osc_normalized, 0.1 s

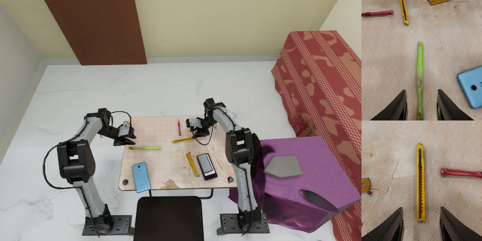R 445 -97 58, -12 62 -77, 98 19 0, 41. L 381 221 114, 0 -72 -69, -100 0 0, 33. Camera -81 -35 983, 55 1 -83, -1 -100 -1

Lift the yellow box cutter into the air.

[-0.010, 0.030, -0.041, -0.002, 0.003, -0.004, 0.16, 0.000, 0.000, 0.000, 0.000, 0.000, 0.000, 0.31]
